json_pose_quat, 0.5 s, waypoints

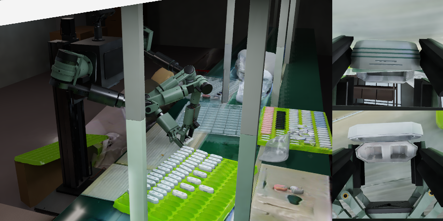R 432 22 45, -20 6 -98, -29 -96 0, 62. L 428 23 12, 76 -20 -61, 25 97 0, 62. Camera 938 -1677 846, -32 88 -34, 94 34 0
{"right": {"position": [0.432, 0.022, 0.045], "rotation": [0.016, -0.984, 0.147, 0.104], "gripper": 0.062}, "left": {"position": [0.428, 0.023, 0.012], "rotation": [0.436, 0.113, 0.891, -0.054], "gripper": 0.062}}

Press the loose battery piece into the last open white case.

{"right": {"position": [0.432, 0.022, 0.043], "rotation": [0.016, -0.983, 0.149, 0.108], "gripper": 0.064}, "left": {"gripper": 0.059}}
